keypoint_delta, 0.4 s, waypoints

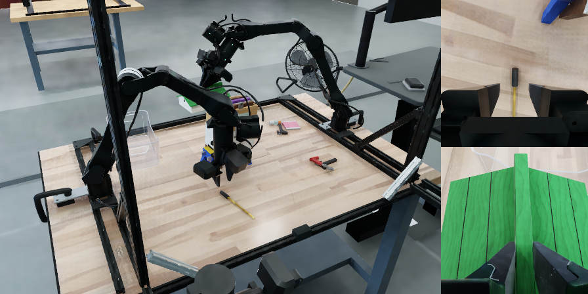R -66 503 1234, -57 73 -38, -48 8 88, 10. L 7 671 899, 1 100 -2, 76 0 66, 41. Camera 731, 0 52 85, 100 0 0

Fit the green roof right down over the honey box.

R559409441478493517488487500 L500500500503500503497500497
